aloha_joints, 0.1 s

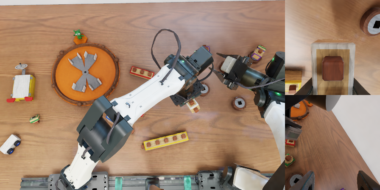R joints -15 78 42 0 -59 -65, 355 -200 218, 63 72 -30, 74 -43 52, 46. L joints -51 123 104 -60 14 -78, 273 -123 111, -4 -29 -96, 47 -85 24, 31. Camera 23 33 887, 32 0 -95, -1 -100 0
[-0.892, 2.151, 1.823, -1.042, 0.237, -1.367, 0.34, -0.257, 1.370, 0.740, -0.005, -1.034, -1.136, 0.51]

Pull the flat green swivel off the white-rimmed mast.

[-1.012, 2.094, 1.639, -1.033, -0.163, -1.279, 0.00, -0.257, 1.370, 0.740, -0.005, -1.034, -1.136, 0.51]
